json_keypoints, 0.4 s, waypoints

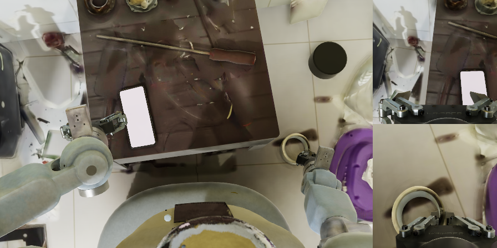R 260 -376 30, 40 -13 -91, -31 -95 0, 10. L 335 223 463, 44 8 -89, 17 -99 0, 103. Camera 121 20 1674, 15 -1 -99, -6 -100 0
{"right": {"points": [212.3, -360.1, 139.1, 264.7, -361.2, 30.1, 255.4, -390.0, 30.1]}, "left": {"points": [281.2, 213.6, 570.0, 344.8, 162.5, 462.7, 324.3, 283.6, 463.2]}}

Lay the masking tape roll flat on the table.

{"right": {"points": [192.4, -354.7, 275.6, 243.9, -361.0, 166.9, 237.8, -380.0, 166.9]}, "left": {"points": [281.3, 213.5, 570.0, 344.9, 162.2, 462.7, 324.4, 283.9, 463.2]}}
